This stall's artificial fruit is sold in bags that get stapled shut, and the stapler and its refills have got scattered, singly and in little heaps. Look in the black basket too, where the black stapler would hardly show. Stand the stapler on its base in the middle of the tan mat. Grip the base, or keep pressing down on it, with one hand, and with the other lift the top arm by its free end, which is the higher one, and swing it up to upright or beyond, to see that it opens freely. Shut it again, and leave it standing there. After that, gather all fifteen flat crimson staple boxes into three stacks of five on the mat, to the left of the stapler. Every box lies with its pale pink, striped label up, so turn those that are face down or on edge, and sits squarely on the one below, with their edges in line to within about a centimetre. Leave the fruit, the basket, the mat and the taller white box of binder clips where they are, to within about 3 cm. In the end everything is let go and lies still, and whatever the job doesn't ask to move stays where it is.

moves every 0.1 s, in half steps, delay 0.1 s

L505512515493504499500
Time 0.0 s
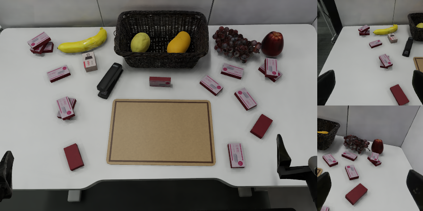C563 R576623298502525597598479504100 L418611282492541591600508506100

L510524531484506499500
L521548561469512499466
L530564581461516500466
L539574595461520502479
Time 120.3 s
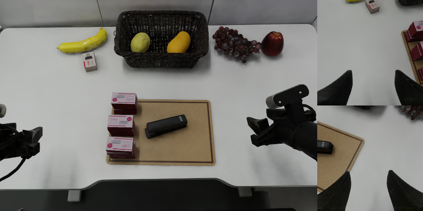C563 R557632312472575560591501541049 L426629302511572568598502482054

hold
hold
hold
hold
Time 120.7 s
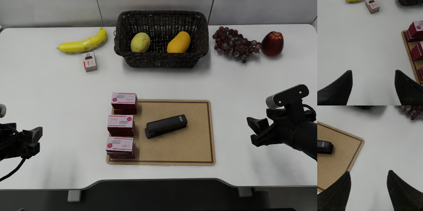C563 R557632312472575560591501541049 L426629302511572568598502482054

done
